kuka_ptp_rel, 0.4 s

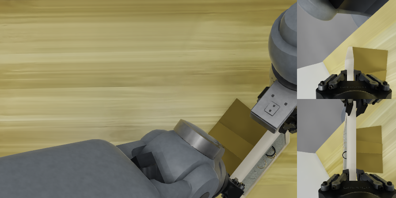R joints 54 76 -117 92 44 8 -74, 355 -191 202, -41 -22 -89, 56 71 -43, 17. L joints 128 75 -74 -115 17 -26 5, 249 -105 202, -27 -47 -84, 52 66 -54, 17. Camera 415 72 829, -1 -2 -100, 1 -100 2

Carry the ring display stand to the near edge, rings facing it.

R: PTP_REL {A1 1.58, A2 -0.35, A3 0.39, A4 0.33, A5 0.85, A6 0.16, A7 -1.36}
R: GRIP(0.0)
L: PTP_REL {A1 -1.79, A2 -0.65, A3 -0.67, A4 -0.62, A5 -1.35, A6 -1.18, A7 0.32}
L: GRIP(0.0)
